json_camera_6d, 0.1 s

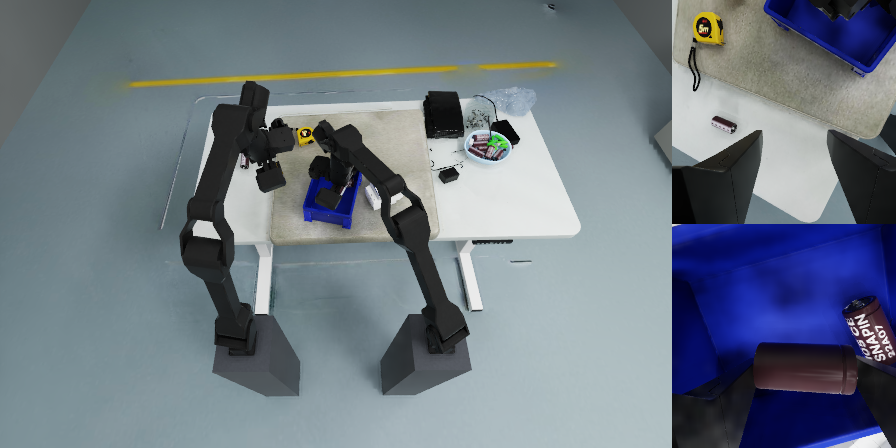R 8 -95 1045, -4 43 90, 44 -80 40, 58. L -170 -158 895, 8 15 99, 34 93 -17, 43. Camera 920, -1 -50 -86
{"right": {"position": [0.008, -0.095, 1.045], "rotation": [-0.895, -0.419, 0.155, 0.445, -0.802, 0.399], "gripper": 0.058}, "left": {"position": [-0.170, -0.158, 0.895], "rotation": [0.938, -0.345, -0.025, 0.337, 0.927, -0.166], "gripper": 0.043}}

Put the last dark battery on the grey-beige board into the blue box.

{"right": {"position": [0.008, -0.090, 1.053], "rotation": [-0.895, -0.413, 0.168, 0.445, -0.797, 0.409], "gripper": 0.047}, "left": {"position": [-0.170, -0.158, 0.894], "rotation": [0.938, -0.345, -0.026, 0.336, 0.927, -0.166], "gripper": 0.044}}
